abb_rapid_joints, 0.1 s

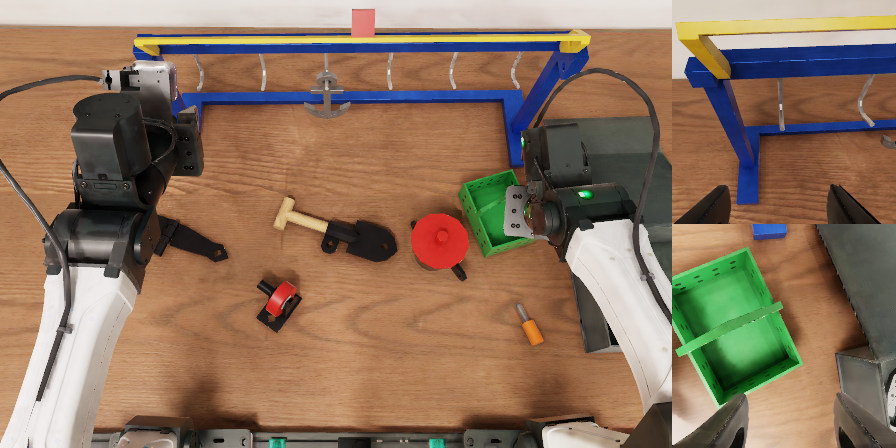R joints 8 84 60 -45 16 9, 328 -261 150, 37 -26 -89, -14 -97 22, 42. L joints -4 72 62 -19 0 -1, 404 232 291, 86 -4 -51, -4 -100 1, 45. Camera 42 35 898, 34 -1 -94, 0 -100 0
T_ROB_R: MoveAbsJ [7.6,84.0,60.2,-44.8,16.1,9.2], vmax, fine, tool0;
T_ROB_R: g_MoveTo 42.2;
T_ROB_L: MoveAbsJ [-4.0,72.3,62.0,-19.3,-0.2,-0.5], vmax, fine, tool0;
T_ROB_L: g_MoveTo 45.4;

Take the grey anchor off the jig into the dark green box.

T_ROB_R: MoveAbsJ [22.0,83.6,57.2,-35.3,29.9,18.6], vmax, fine, tool0;
T_ROB_R: g_MoveTo 41.7;
T_ROB_L: g_MoveTo 46.0;
